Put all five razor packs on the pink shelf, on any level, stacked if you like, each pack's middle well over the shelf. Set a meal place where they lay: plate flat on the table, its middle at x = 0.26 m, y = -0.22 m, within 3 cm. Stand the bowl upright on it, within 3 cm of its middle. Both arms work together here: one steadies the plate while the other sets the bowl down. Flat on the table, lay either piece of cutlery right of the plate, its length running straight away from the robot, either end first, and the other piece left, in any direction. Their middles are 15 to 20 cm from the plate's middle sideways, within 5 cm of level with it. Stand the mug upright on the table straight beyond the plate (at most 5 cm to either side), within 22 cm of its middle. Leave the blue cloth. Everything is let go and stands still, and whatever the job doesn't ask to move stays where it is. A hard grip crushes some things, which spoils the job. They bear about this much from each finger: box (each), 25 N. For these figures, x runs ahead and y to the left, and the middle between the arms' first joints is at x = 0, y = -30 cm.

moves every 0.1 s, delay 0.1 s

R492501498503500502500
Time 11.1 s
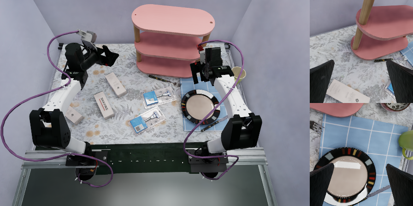C563 R571699391507575566596476516091 L452676410554513583583477449091

R484503495506500504500
R472505488509499505500
R462500485515498506500
R451497480520497508500
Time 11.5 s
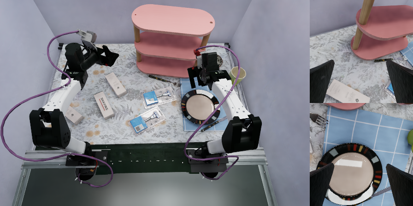C563 R566705386504576565596479519091 L452676410554513583583477449091

R445498477522497510500
R440500475523496512500
R438500475523497513500
R437500475524498514500
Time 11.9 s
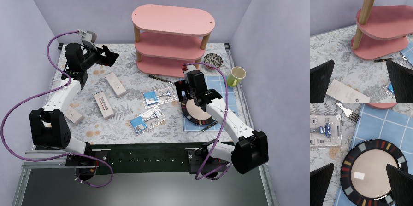C563 R548710374491567574595482527091 L452676410554513583583477449091

R437499475524499515500
R437499475523499517500
R437499475523500518500
R436498474522500519500
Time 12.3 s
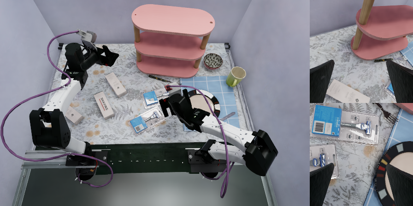C563 R527717360475553581591485538091 L452676410554513583583477449091

R435499473521500520500
R437501471519499518500
R438501471518499518500
R443499473516498517500
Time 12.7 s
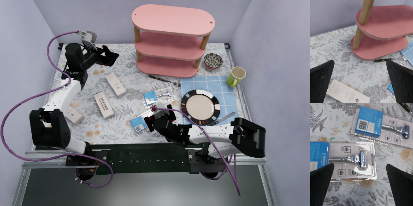C563 R506725346461539583587485547091 L452676410554513583583477449091

R447498475515498516500
R457493482512500516500
R462490486510500515500
R471483493508502514500
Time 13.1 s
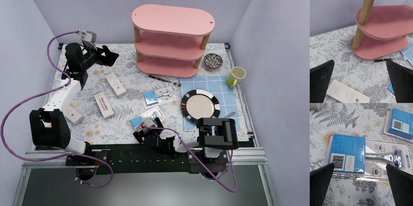C563 R492732336453528584584484553091 L452676410554513583583477449091

R475482495506501512500
R484483498504501509500
R489484501503502508500
R492485502503503506500
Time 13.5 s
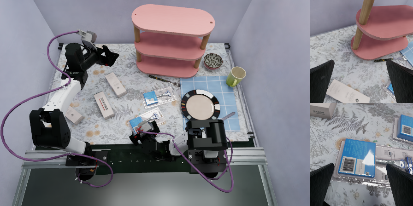C563 R487731334450521584584488553091 L452676410554513583583477449091

R493487502502503505500
R494489502502503504500
R494489501502502504500
R495491501502502503500
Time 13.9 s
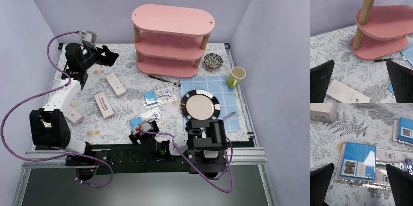C563 R486730334450519585585489552091 L452676410554513583583477449091

R497495500
R499498500
hold
hold
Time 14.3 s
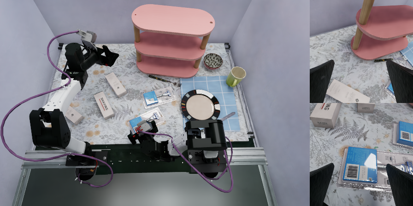C563 R485728334451517586586491551091 L452676410554513583583477449091

hold
hold
R498507500499503501500
R497513499498506502500
R495517499498506502500
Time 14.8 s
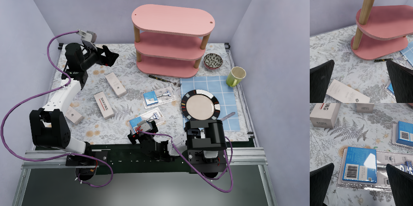C563 R485729334452517586586490550091 L452676410554513583583477449091

R495517499498506503500
R499517501498504503500
R501516501499503503500
R502514501499502503500
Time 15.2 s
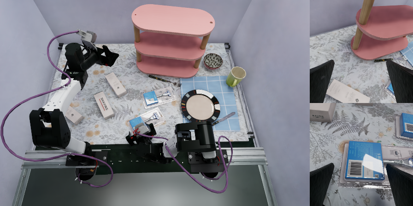C563 R483735334456518588588490546091 L452676410554513583583477449091

R502512500499502503500
R501507500499501502500
R501503500500500501500
hold
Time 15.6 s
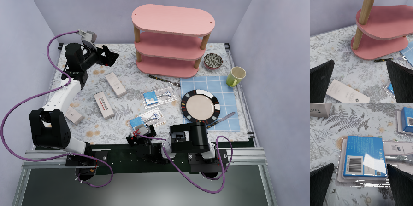C563 R484738334457517589589490545091 L452676410554513583583477449091

R501501500500499499500
R502502500
R502502500
R502502500
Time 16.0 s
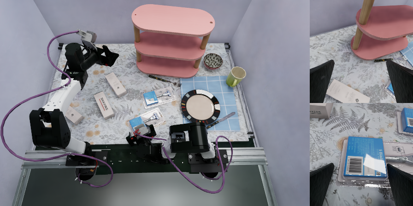C563 R483738334457517589589491545091 L452676410554513583583477449091

R502502500
R502502500
R502502500
R502502500
R502502500
R502502500
R501502499
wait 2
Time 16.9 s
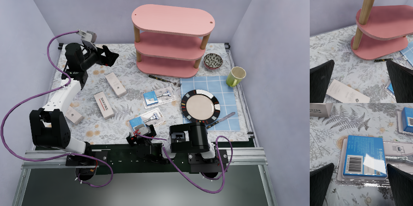C563 R484738334456517588588490546091 L452676410554513583583477449091

hold
R501500500500500500494
R501501500500500500494
R501500500500500500489
R501500500500500500489
R500500500500500500489
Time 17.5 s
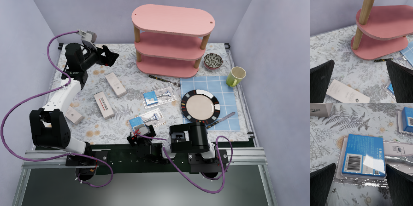C563 R484738334456517588588490546084 L452676410554513583583477449091

R501500500500501500491
R501500500500501500494
R501500501500501500494
R501495501500501499504
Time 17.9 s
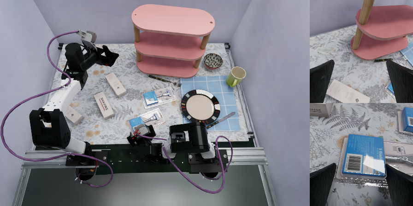C563 R484738334456518588588490546083 L452676410554513583583477449091

R502489500
R501477500
R499466501
R498462501500500503500
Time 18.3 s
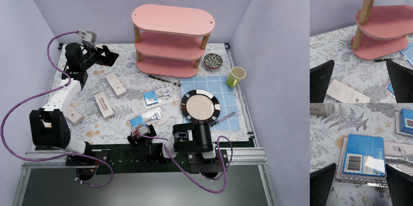C563 R485736334457519588588487546083 L452676410554513583583477449091

R496465501500500504500
R494477500
R494487500
R492490500
